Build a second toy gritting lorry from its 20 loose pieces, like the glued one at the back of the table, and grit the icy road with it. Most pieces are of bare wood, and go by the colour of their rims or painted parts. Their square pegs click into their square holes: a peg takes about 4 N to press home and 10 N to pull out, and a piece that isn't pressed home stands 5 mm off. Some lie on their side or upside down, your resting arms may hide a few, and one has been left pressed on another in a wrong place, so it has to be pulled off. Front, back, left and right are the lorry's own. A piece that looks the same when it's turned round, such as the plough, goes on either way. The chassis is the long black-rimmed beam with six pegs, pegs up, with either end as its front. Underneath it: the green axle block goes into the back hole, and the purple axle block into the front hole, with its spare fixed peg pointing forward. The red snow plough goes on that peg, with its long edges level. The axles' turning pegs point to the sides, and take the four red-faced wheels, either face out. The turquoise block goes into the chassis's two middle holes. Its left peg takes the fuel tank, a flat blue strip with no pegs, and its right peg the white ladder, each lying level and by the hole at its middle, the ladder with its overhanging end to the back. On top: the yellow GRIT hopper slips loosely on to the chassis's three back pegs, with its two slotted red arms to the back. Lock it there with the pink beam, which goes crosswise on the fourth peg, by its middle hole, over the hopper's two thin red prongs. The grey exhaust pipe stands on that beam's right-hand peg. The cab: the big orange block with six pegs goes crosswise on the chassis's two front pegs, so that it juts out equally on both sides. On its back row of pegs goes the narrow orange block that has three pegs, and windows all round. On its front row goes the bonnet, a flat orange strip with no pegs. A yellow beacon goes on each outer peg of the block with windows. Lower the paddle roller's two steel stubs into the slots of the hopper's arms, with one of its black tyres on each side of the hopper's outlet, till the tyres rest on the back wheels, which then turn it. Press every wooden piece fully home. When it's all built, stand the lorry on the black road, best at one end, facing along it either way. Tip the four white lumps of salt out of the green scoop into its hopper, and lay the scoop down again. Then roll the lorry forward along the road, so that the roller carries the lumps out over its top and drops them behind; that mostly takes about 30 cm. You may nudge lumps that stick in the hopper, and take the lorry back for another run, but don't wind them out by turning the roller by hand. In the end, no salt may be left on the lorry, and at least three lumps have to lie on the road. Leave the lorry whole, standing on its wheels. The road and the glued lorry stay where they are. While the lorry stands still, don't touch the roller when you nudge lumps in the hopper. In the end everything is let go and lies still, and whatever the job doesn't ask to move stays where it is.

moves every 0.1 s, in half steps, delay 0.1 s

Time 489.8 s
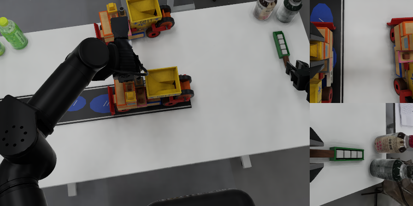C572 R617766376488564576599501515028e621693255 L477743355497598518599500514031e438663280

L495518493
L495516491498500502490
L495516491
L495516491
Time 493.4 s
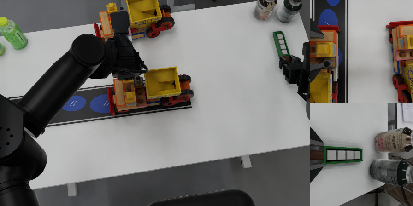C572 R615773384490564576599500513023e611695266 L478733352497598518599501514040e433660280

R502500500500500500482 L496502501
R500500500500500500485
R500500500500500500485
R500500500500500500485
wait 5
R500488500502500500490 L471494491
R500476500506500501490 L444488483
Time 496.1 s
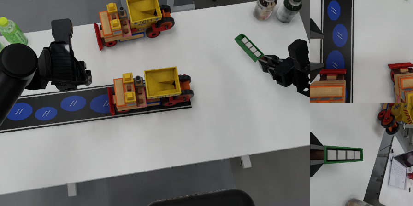C572 R584752372444559558573501568016e624688259 L443726343496598518599501515040e409655265

R463472490502480500490
R449470479502470500490
R462476488502478500490
R463476490502478500490
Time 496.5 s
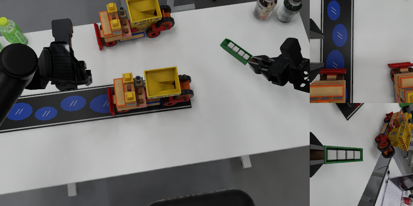C572 R576747369436559549561501579016e625686261 L443726343496598518599501514040e409655265

R448470481500470500490
R461474490502480500490
R461472490502478500490
R451472480500470500490
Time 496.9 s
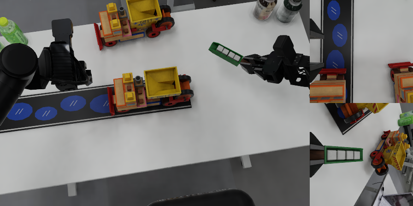C572 R567743365428559537546501589016e624685264 L443725343496598518599501514040e409655265

R461476490502480502490
R457474489502478502490
R447472479502468500490
R457474491502478502490
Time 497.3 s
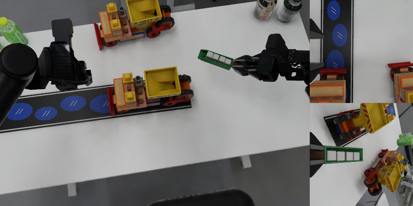C572 R559739362423558524531501595016e623684267 L443725343496598518599501514040e409655265

R459476489502480502490
R448474481500472500490
R457478489502478500490
R461484492502480502490
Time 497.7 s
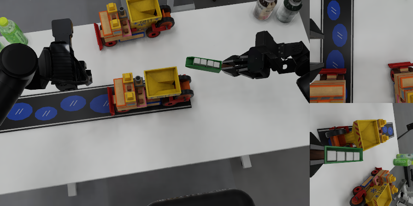C572 R549733359419558510512500599016e619684272 L443725343496598518599501514040e409655265

R462492486500478502490
R458490487500478502490
R477492494502488500490
R480498497502490500490
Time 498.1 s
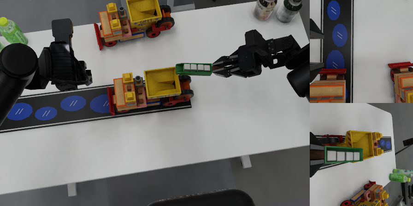C572 R543732356418557499499500600016e614684276 L443725343496598518599501514040e409655265

R479502492500488500490
R477502494500490500490
R482500497500492500490
R485500495500492502490
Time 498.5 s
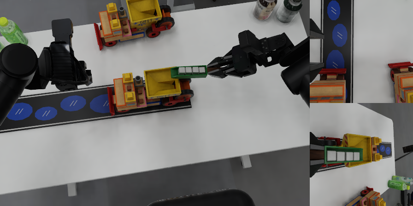C572 R539733355419558493491500600016e611684278 L443725343496598518599501514040e409655265

R485500495500492502490
R485502495500492500490
R487500496502492500490
R492498499
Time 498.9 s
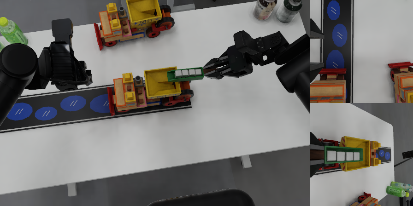C572 R536733353419557488485500599016e609684280 L443725343496598518599501514040e409655265

hold
hold
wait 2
R492490497503500484490
R488480496505498470490
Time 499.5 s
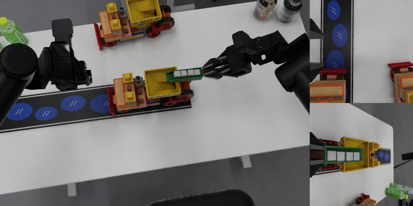C572 R536734353422561488486501599016e609683281 L443725343496598518599501514040e409655265

R484466497508496465490
R486468500508498463490
R482466497508496465490
R484468497508496465490
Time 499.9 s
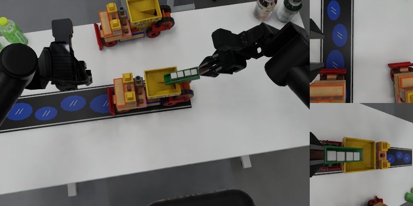C572 R533728353441580490484500599016e610678284 L443725343496598518599501514040e409655265

R482470499507496467490
R478474496505496470490
R480478497504498476490
R480482497505500481490
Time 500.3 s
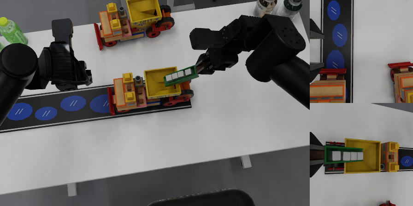C572 R530724352459591492482501598016e606672290 L443725343496598518599501514040e409655265

R482484497505500481490
R480484497503498480490
R480484499504498478490
R482484499504500478490
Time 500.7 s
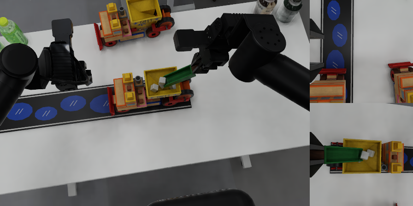C572 R527721352473596495482501598016e600668295 L443725343496598518599501514040e409655265

R484486497503500480490
R484486499503500480490
R484486499504500478490
R484484499506498479490
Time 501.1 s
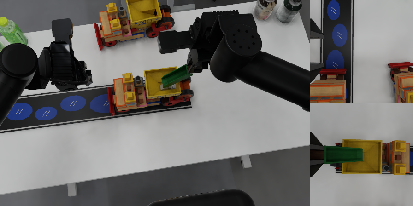C572 R524718351488599496483502598016e592663299 L443725343496598518599501514040e409655265

R484486499505500481490
R484486499503500480490e458452521
R490492500502500488490e473460514
R501492508505500495490
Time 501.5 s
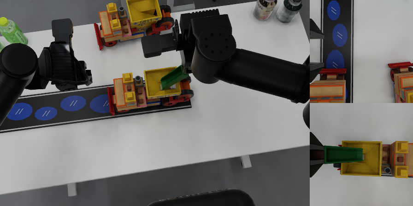C572 R521716350500600498482502598016e586657303 L443725343496598518599501514040e409655265

R505498505
hold
hold
hold
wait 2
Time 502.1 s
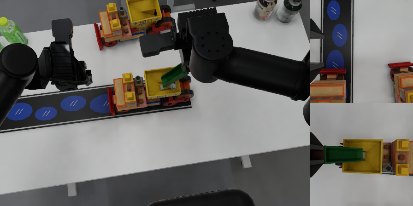C572 R521716351500600499482501598016e586655303 L443725343496598518599501514040e410655265

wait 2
R508490499498500514490 L529504495
R518482501496500526490 L559510489
R521482506496502524490 L561514488
R516468490496500526490 L561516486
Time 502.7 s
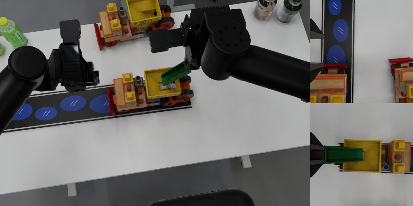C572 R524713351490599498483500598016e592657301 L450726342496598519599501515040e411656266

R514450478495498530490 L565518484
R515452484496500524490e556494481 L561518484
R512498474496502524490e554518470 L559516483
R514534464497500530490 L565516484498498500500
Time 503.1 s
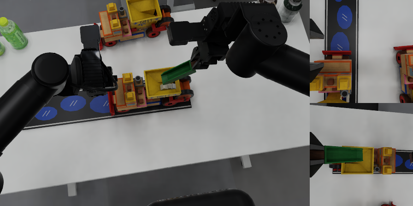C572 R526706348470595495482499598016e604660296 L463728340496598519599501515040e414660268

R516544462494500525490 L561516484
R514550462494500523490 L557516485496502499505e522498516
R510554461496500526490 L559516485498500500505e523496518
R517560460494502523490 L559512487
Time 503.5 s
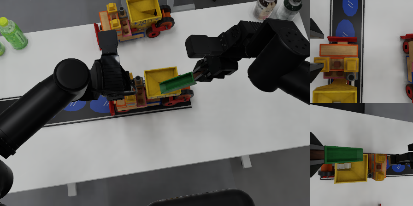C572 R529716340453588493482499598016e615668286 L475731337497598517599500516044e418661271

R517560460494502525490 L532508491
R517562458493500527490 L511506496
R519564459492500523490 L500504498
R518566466495502519490 L498504498e499480506
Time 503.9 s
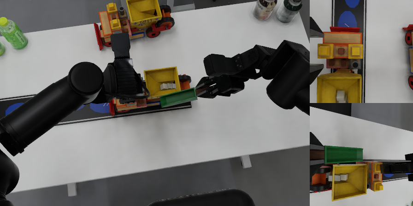C572 R531727333438578490482498598016e622675275 L480732336497598518599500515045e420661272

R515568470495502519490 L498504498e499476506
R515574468493502519490 L496500501
R511550480496502512490
R509552485497502506490
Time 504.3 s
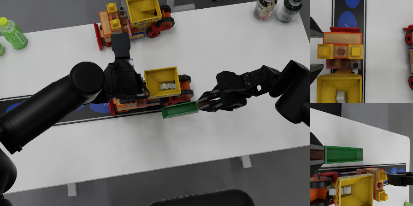C572 R533738328429570489483498599016e625679269 L479732336497598518599501515045e420659273

R506560491499500508490
R504578487497500508490 Le501478506
R502554488 Le501478506
R500552488497500504490 L498496502
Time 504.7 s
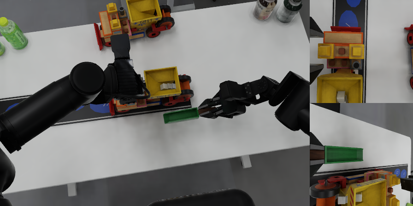C572 R534751326426566488483499599016e623684266 L479732336496598517599501515045e420657273

R499560492499500506490
R502572486495500505490
R502554490
R499542492
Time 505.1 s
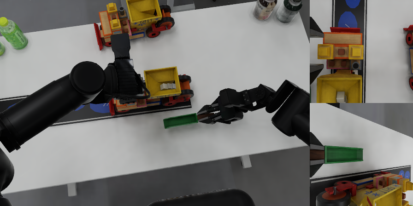C572 R535761325424564488483499599016e619689266 L479732336497598517599501515045e420656273

R497536493 Le501484504
R497534493e479524492 Le501482504
R499528494500500502490e481522493
R499520496
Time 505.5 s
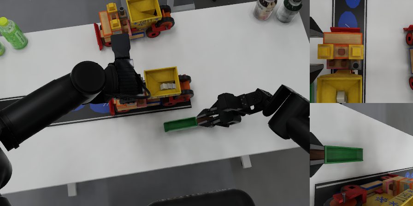C572 R535768324424563488483499599016e615692265 L479732336497598517599501515045e420654274

R500518498
R498510500
R496510497
R496514497
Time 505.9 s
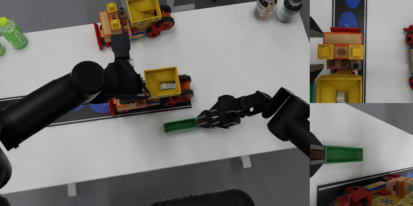C572 R535770324424563488483499599016e614694265 L479732336497598517599501515045e420654274

R496516497
R498512498
R498506500 Le502488502
Le502488502
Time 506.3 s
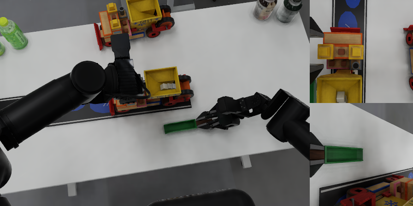C572 R535772324424563488483499599016e612694265 L479732336497598517599500515045e420654274

R496500499
hold
hold
hold
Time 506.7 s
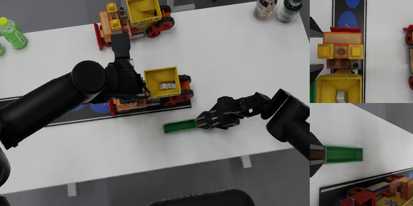C572 R535773324423563488483499599016e612695265 L479732336497598517599501515045e420653274

hold
hold
hold
R500500500500500502514 L500500500
R500500500500500500511 L500502500
